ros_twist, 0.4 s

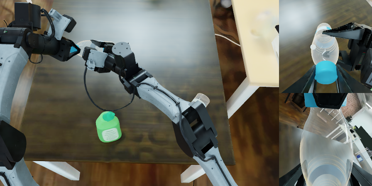R 532 188 182, 59 79 -17, 63 -32 71, 60. L 489 233 244, 49 -44 -75, -52 -84 16, 31. Camera 2 1 883, 45 1 -89, 3 -100 1

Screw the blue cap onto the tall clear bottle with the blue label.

right_twist: {linear: {x: 0.001, y: -0.001, z: -0.003}, angular: {x: 0.00, y: -0.02, z: 0.00}}
right_gripper: {position: 0.050}
left_twist: {linear: {x: 0.001, y: 0.003, z: 0.001}, angular: {x: 0.03, y: -0.03, z: -0.05}}
left_gripper: {position: 0.050}
